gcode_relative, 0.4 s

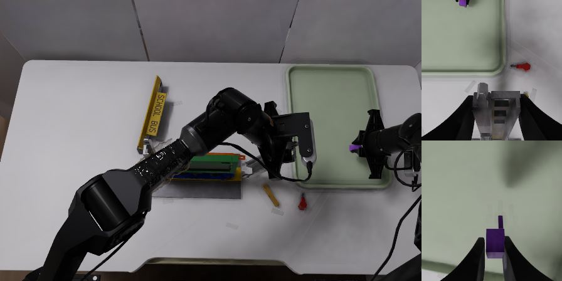R 361 -376 75, 23 16 -96, -97 3 -23, 14. L 301 -164 206, -1 -55 -84, -100 -1 1, 36. Camera 32 2 929, 37 0 -93, 2 -100 1

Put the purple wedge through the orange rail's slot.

T1 G91 G1 X-8.8 Y38.9 Z10.1 A9.7 B3.3 C-3.2 S0.0
T2 G91 G1 X0.0 Y0.0 Z0.0 A0.0 B0.0 C0.0 S0.0
